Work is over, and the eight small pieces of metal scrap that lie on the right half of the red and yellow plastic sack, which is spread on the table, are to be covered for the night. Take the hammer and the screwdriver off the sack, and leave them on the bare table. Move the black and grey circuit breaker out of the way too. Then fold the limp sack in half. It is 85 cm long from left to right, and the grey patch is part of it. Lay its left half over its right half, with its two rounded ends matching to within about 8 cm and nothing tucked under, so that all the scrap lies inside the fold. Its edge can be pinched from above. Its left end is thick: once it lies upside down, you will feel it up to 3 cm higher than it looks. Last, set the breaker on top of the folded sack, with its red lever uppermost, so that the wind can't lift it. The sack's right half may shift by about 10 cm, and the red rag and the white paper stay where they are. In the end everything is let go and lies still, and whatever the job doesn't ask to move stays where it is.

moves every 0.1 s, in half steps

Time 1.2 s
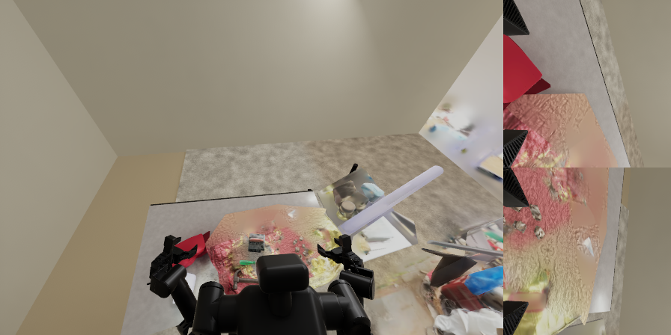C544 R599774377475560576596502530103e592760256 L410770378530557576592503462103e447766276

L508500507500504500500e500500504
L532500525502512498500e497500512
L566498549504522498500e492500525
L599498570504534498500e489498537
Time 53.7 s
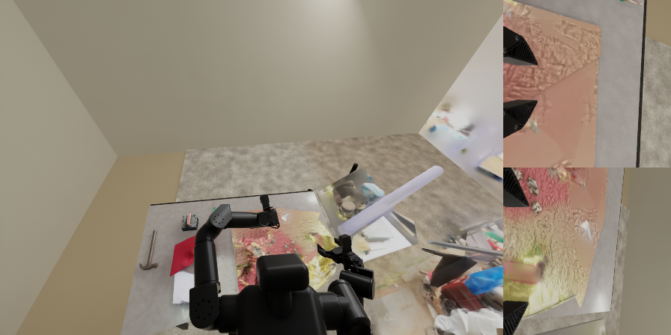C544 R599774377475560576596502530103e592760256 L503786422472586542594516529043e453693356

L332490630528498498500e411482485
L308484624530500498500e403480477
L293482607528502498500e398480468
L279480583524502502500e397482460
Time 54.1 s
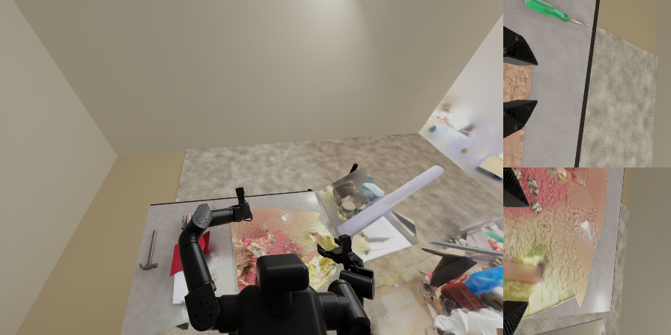C544 R599774377475560576596502530103e592760256 L467784446477576561596507528043e434690350

L275482559522504504500e399484450
L275488531518506501500e400486442
L281498499512508501500e405490435
L295506474506508502500e413494431
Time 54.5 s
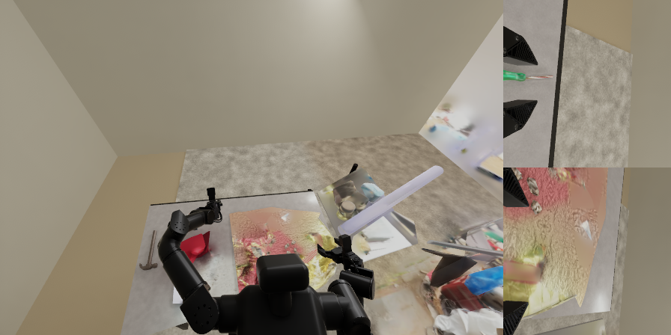C544 R599774377475560576596502530103e592760256 L426782451483568571598504520043e415688339

L315516454502508500500e423500430
L340522438500506498500e433502431
L363528427496506498500e443504435
L391530428494506496500e454506442
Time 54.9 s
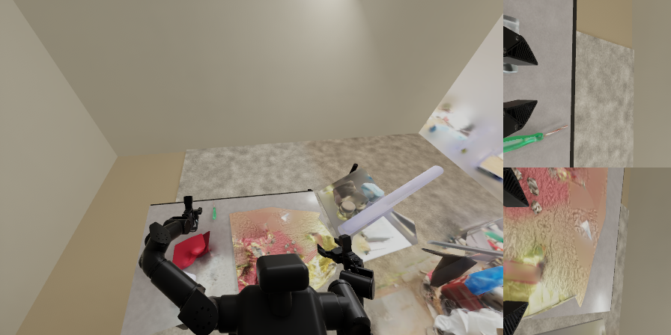C544 R599774377475560576596502530103e592760256 L398787439490569571599502512043e402688326

L413526435496504496500e466506451
L438522447496502498500e475506464
L462512469e486504477
L485502489e495502492
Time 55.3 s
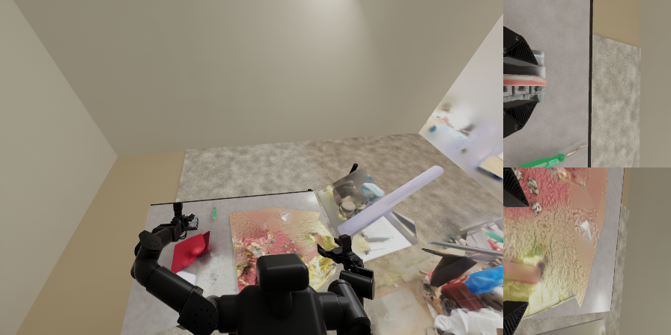C544 R599774377475560576596502530103e592760256 L387791431493571570599500510043e398689320

L494500498
hold
hold
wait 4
R480502504500500500460
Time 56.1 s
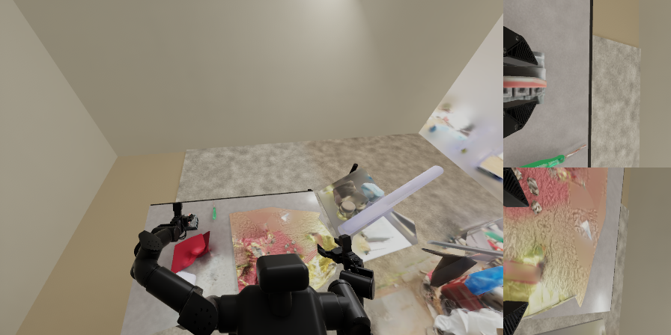C544 R599774377476560576596502529101e592760257 L387791430493571570599500510043e398689320

R459506511498500500460
R437506515498500500460
R428504519500500500462
R422504518500498500478
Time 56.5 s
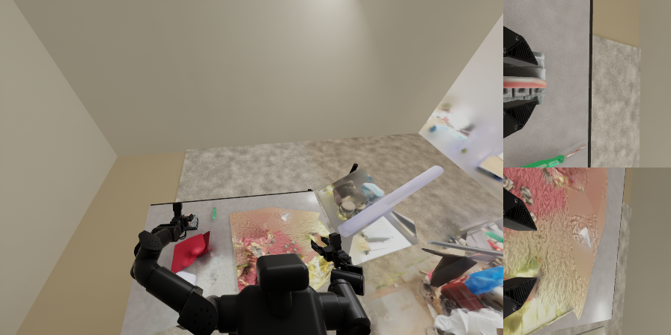C544 R588776380477562575596501528053e590762259 L387791430492571570599500510043e398689320

R424506518500498500488e498508522
R422504520e498508526
R426506518498500500500
R447502512
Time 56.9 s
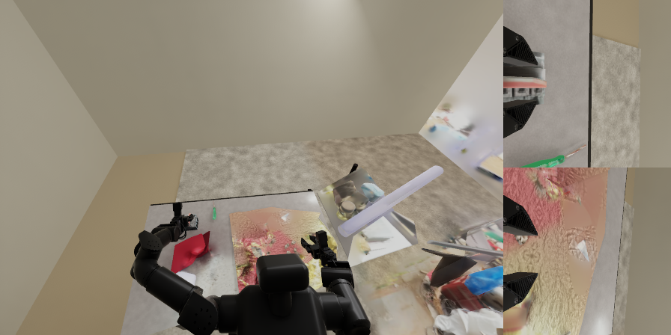C544 R574778384478563575596501527046e588763264 L387791430492571570599500510043e398689320

R445498516
R440504518
R422508518498498500500
R447504512
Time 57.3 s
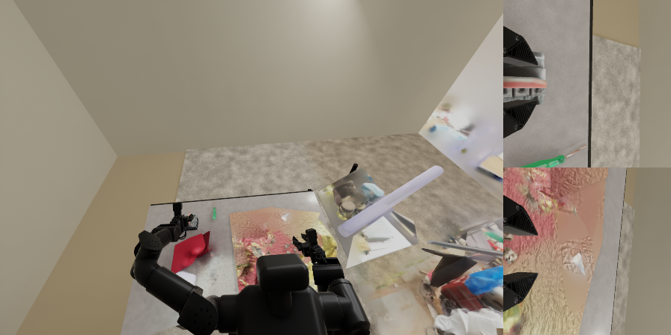C544 R563779387479563574596501527046e583765269 L387791430492571570599500510043e398689320

R445502514
R440508518498502500500
R422510518
R447502514
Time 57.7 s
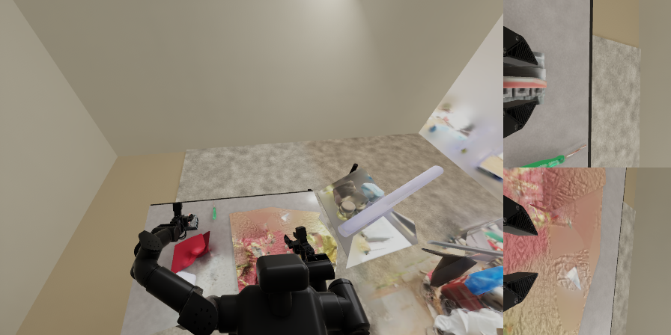C544 R552781390479564574596501527046e577766274 L387791430492571570599500510043e398689320

R449504512e482502521
R440506518498502500500e488502531
R426508518
R457502515
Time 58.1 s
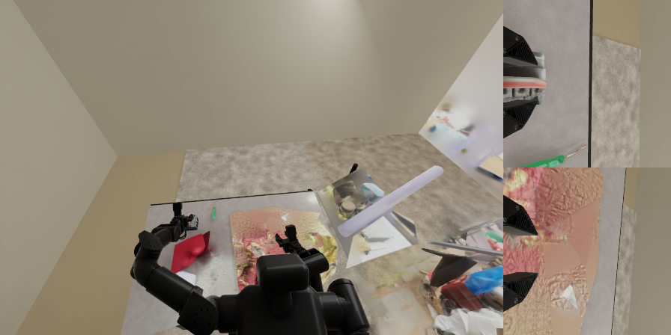C544 R540782392479565573597501526046e574767279 L387791430492571570599500510043e398689320

R459504515500500498500
R440506518
R430508521498500500500
R457504515e505498538
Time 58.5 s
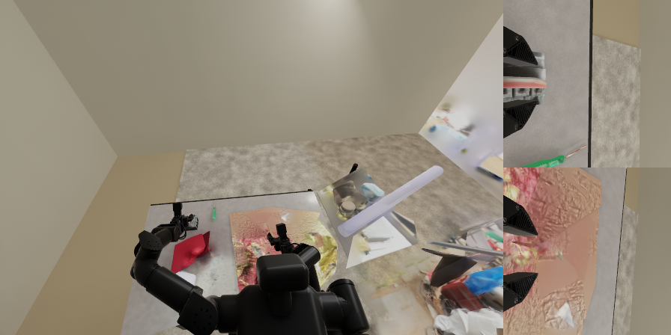C544 R528784395480566573597501526046e574767286 L387791430492571570599500510043e398689320

R461510517
R448520520498502498500
R429526517e495496542
R457514515
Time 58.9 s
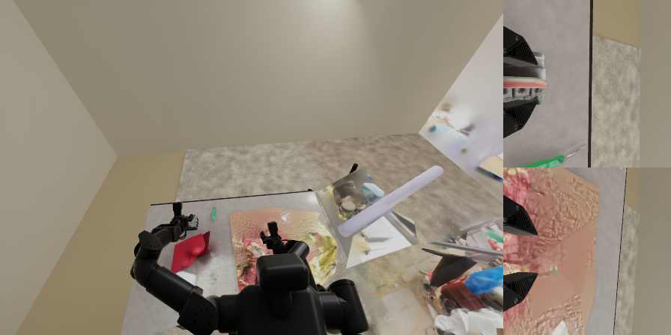C544 R518787398481567572597501524046e573766292 L387791430492571570599500510043e398689320

R473532508
R477546508
R476554502e529498516
R482542501e532496523
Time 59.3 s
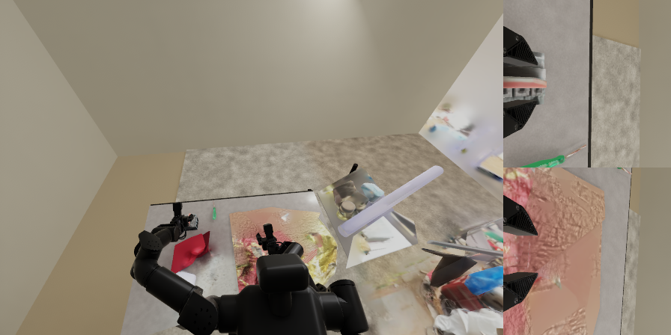C544 R513795400481566572597502524046e576766293 L387791430492571570599500510043e398689320

R496528504
R496522502
R498522502
R500522500e529494520
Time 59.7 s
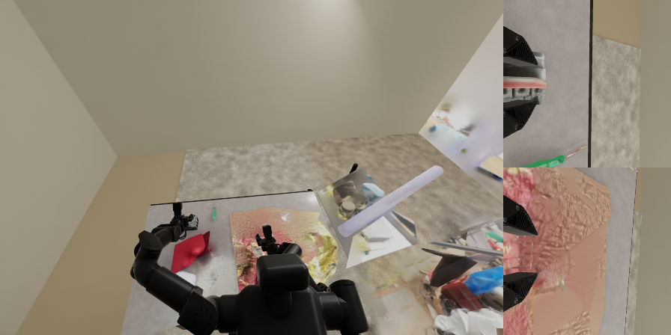C544 R512799400481566572597501525046e579766294 L387791430492571570599500510043e398689320

R500518498e534494525
R506514504
R500512502
R500512500
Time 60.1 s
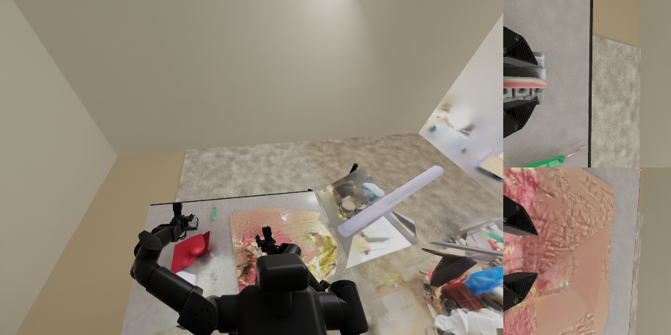C544 R512802400481567572597501525046e584765297 L387791430492571570599500510043e398689320

R502514500e521494520
R502514500e524492522
R504508504
R500500502
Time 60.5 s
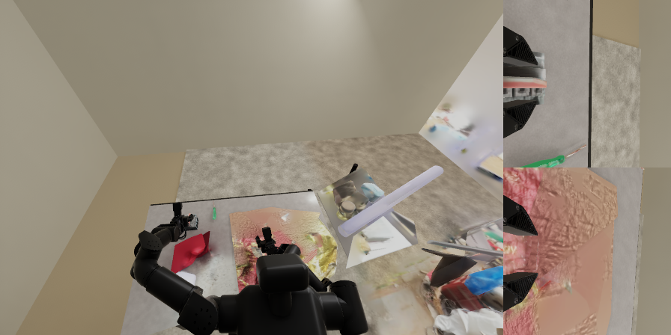C544 R512804400481567572597501525046e587764299 L387791430492571570599500510043e398689320

hold
hold
R502500500500500498460
R500500500500500498460
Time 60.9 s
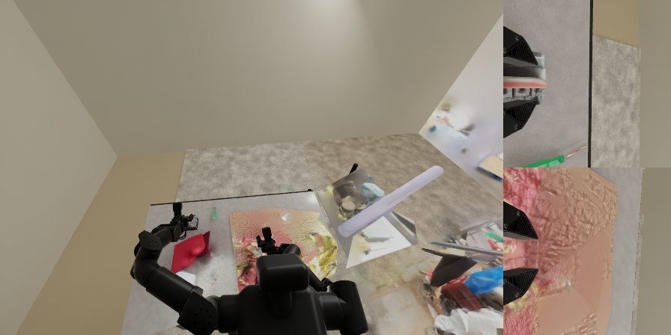C544 R512804400481567572597500525026e587764299 L387791430492571570599500510043e398689320

R498500500500500500465
R498500500498500500484
R498502498498500500492
R498502498500500500492
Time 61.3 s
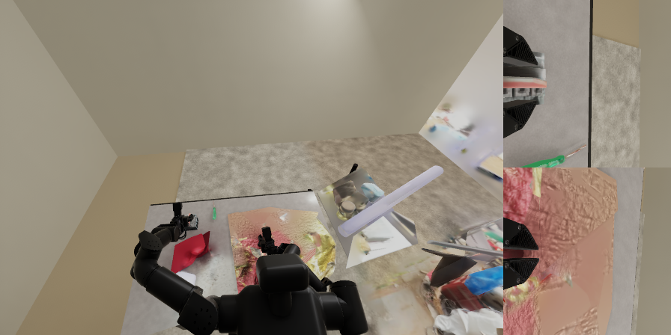C544 R512804400482567572597500525010e586764300 L387791430492571570599500510043e398689320

R500502500500500500492
R496480498498500506492
R492458497497500510492
R488418501499502518492
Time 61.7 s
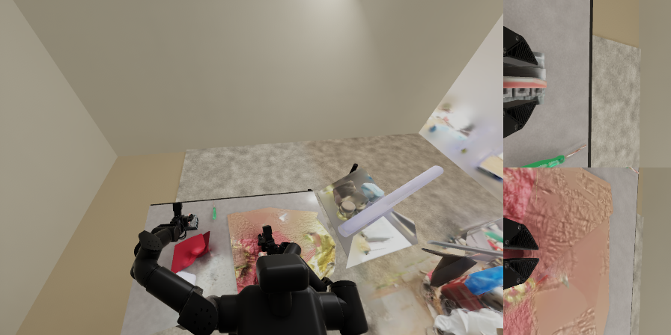C544 R511799399478567570597506525010e586764300 L387791430492571570599500510043e398689320

R484394501498502524492
R490380503498502526492e498494522
R498376506498504526492e504492530
R515374515500504522492
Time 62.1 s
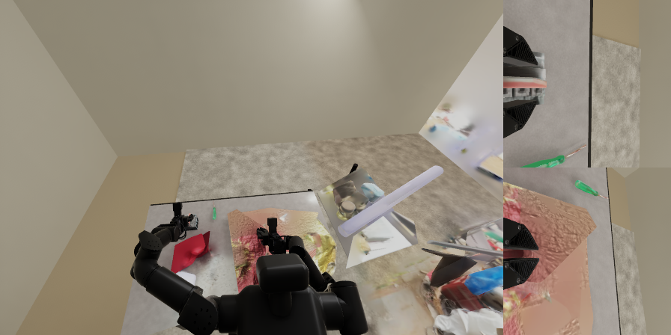C544 R508776398466565568594525524010e585763304 L387791430492571570599500510043e398689320

R519374513500502524492
R529374516500504524492
R535376517500504522492e522478552
R549382520501504518492e554468560
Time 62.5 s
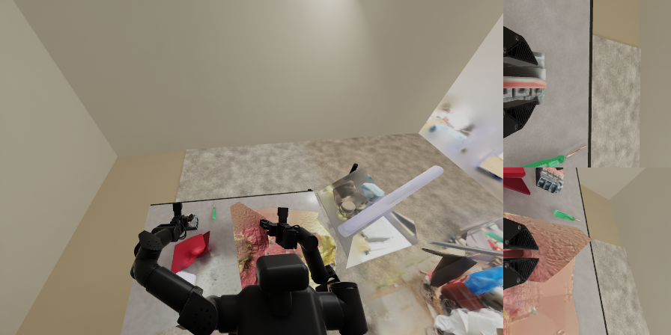C544 R512752398455560566588542522009e586760311 L387791430492571570599500510043e398689320

R566392523501504512492
R584406526504504506492
R598418528504504500492e601446538
R594446525504504496492e613442523
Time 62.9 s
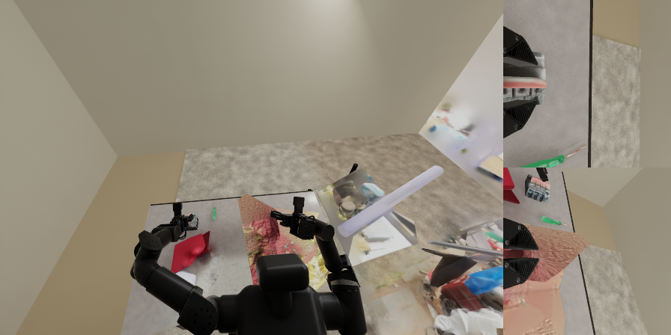C544 R528735402452558566586546522009e601752320 L387791430492571570599500510043e398689320

R587464523505504492492
R575474516502502494492
R553480514e567458495
R555488514502502496492e573454488
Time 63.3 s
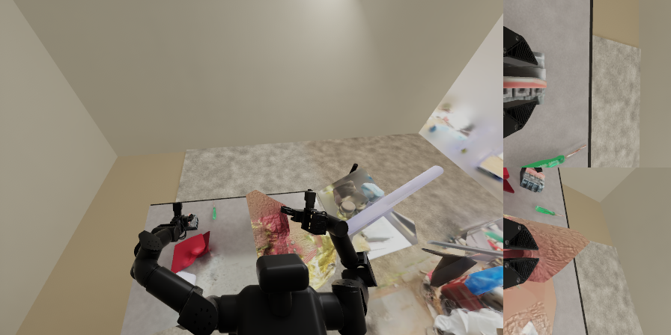C544 R540731405454559567587544522009e615743320 L387791430492571570599500510043e398689320

R569494511503502490492
R579494516503502490492
R555494512502502494492
R557502512502502494492e540472479
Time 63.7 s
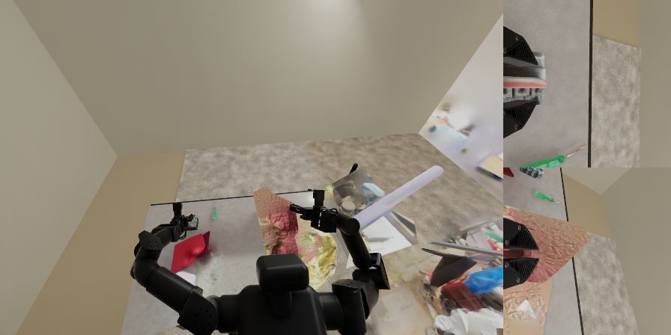C544 R552730407457560568589539523009e625737317 L387791430492571570599500510043e398689320

R563512511503500492492e542472473
R581516514501504490492
R556510508500502494492
R553516510501502492492
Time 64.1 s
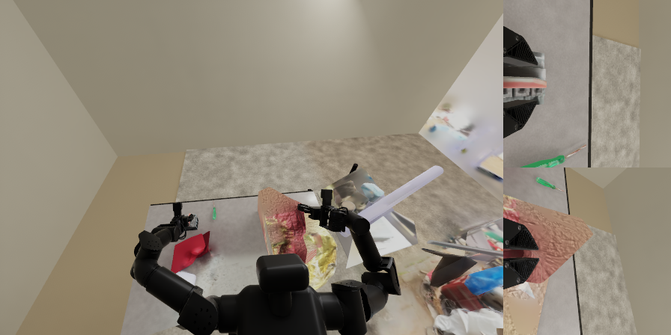C544 R564732409460561568591534523009e631733313 L387791430492571570599500510043e398689320

R561524511501500490492
R571528511501502490492
R552520508500502494492
R548526508500502494492
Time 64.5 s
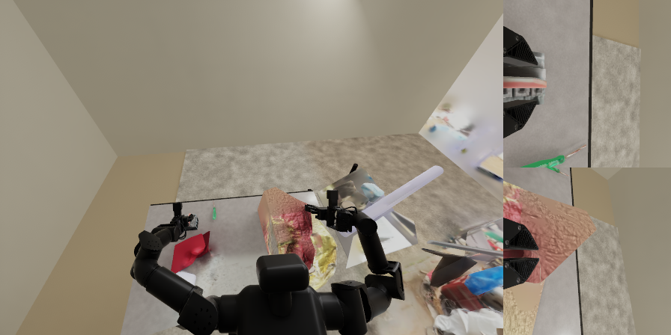C544 R576737411463563569593529523009e633732309 L387791430492571570599500510043e398689320

R556536508503500492492
R562542509501500492492e516496469
R542530505e524482472
R546532505501502492492
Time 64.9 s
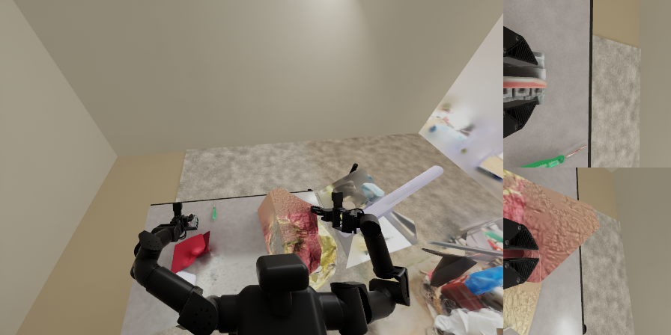C544 R586744413466564569594524524009e635732305 L387791430492571570599500510043e398689320

R552544508501502490492
R556546506501502490492e517492467
R538532503500500494492e522482470
R542536503501500492492
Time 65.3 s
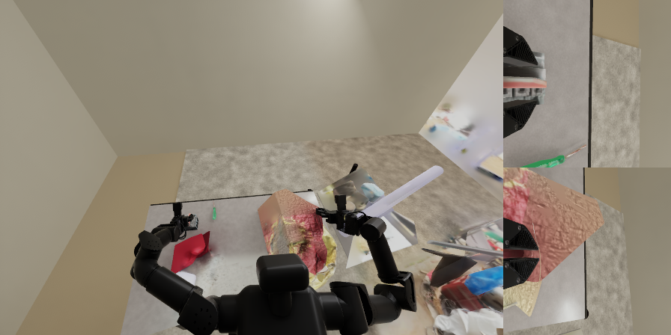C544 R595752414470565570595519524009e638731300 L387791430492571570599500510043e398689320

R546544505501500490492
R552550504501500490492
R552552506501500492492
R554556504501502492492
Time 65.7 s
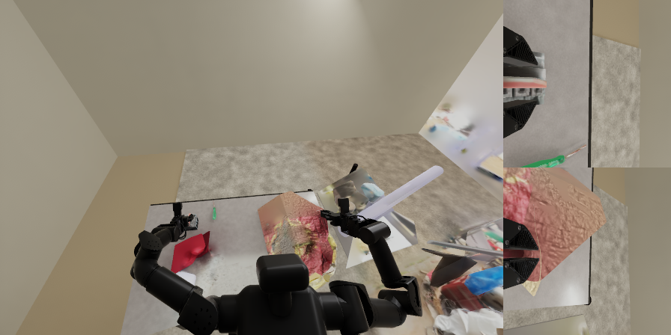C544 R605762416474565571596512524009e639730295 L387791430492571570599500510043e398689320

R544548503501502492492
R542550501499500492492
R546554505499500492492
R546550503498500494492
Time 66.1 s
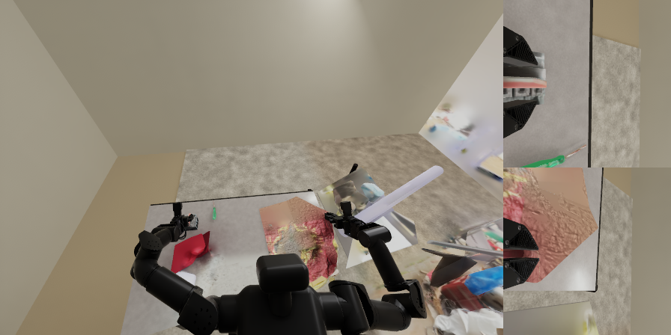C544 R613770418477566571597507524009e640729292 L387791430492571570599500510043e398689320

R542550503500500494492
R548556506501502492492
R534546503
R528540502500500496492
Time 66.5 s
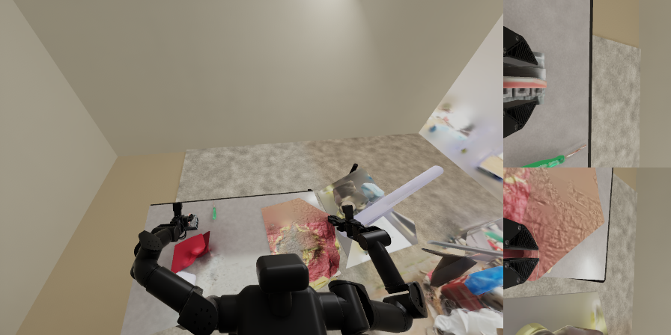C544 R621781419479566572597504524009e641729290 L387791430492571570599500510043e398689320

R530542504
R522532500
R518528499498502498492
R518528503
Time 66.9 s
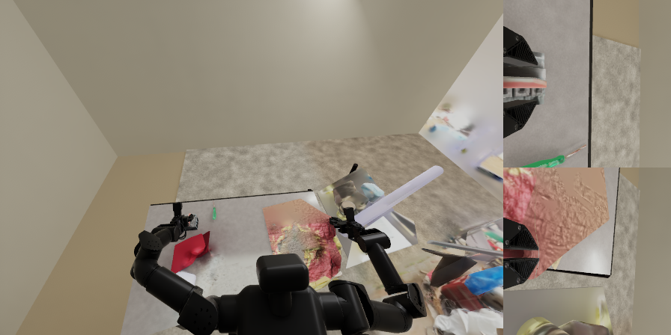C544 R626788419481567572597502524009e640730290 L387791430492571570599500510043e398689320

R518530503500500498492
R510516505
R508512505e492512501
R510512505
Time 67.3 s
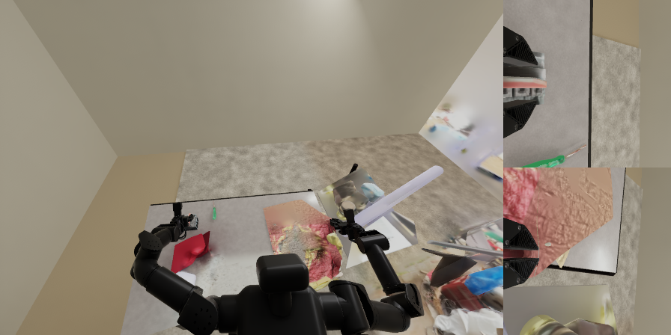C544 R628792419481567571597502525009e639731291 L387791430492571570599500510043e398689320

R510512503
R510508505
R508506505502500498492
R508506505
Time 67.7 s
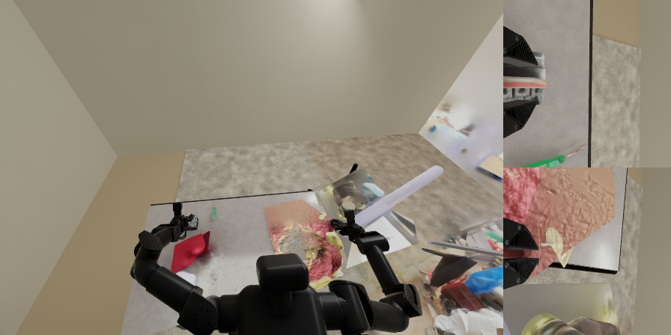C544 R629794420481567572597501525009e638732291 L387791430492571570599500510043e398689320

R506508502
R506510502
R504504502
R504498502
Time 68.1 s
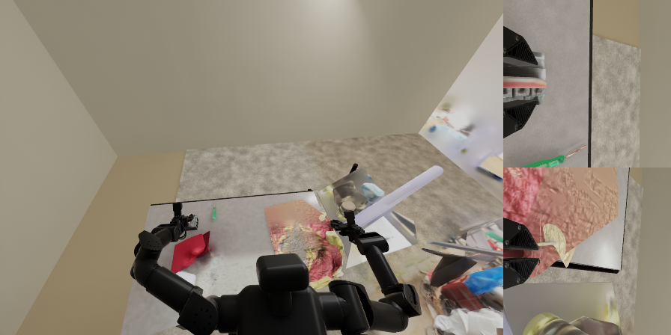C544 R630796420481567572597501525009e638733291 L387791430492571570599500510043e398689320

R502496502
R502496502
R502496502
R502496502
R502496502
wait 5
R500500500500500498532
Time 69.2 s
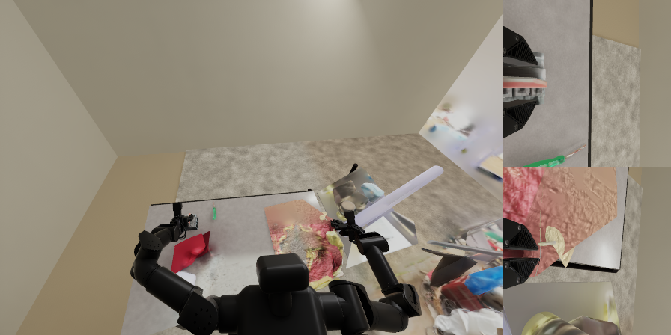C544 R630796420481567572597501525009e638733291 L387791430492571570599500510043e398689320

R500500500500500498532
R500502500498500500526
R500502500498500500510
hold
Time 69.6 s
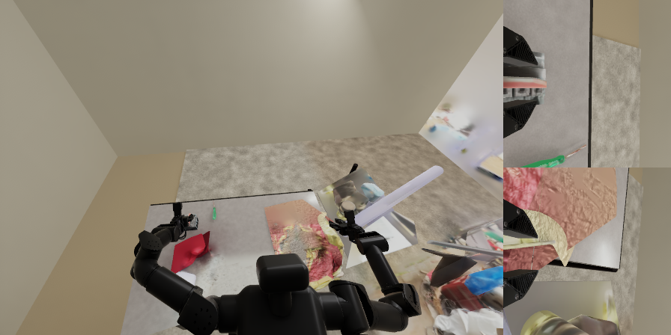C544 R630795420482567572597500524039e638733291 L387791430492571570599500510043e398689320

hold
hold
hold
R500480498
R500460498
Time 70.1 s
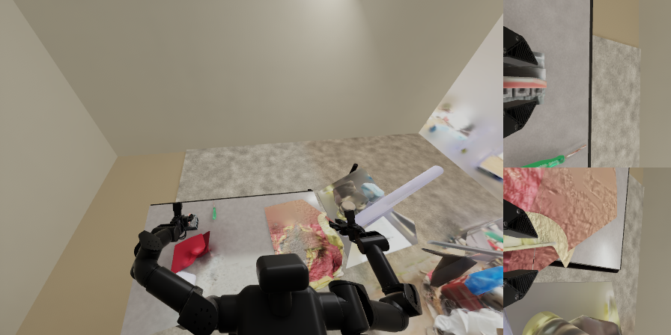C544 R630793420482567571597501524039e639731291 L387791430492571570599500510043e398689320

R502424496
R503406488
R506392480
R506394470
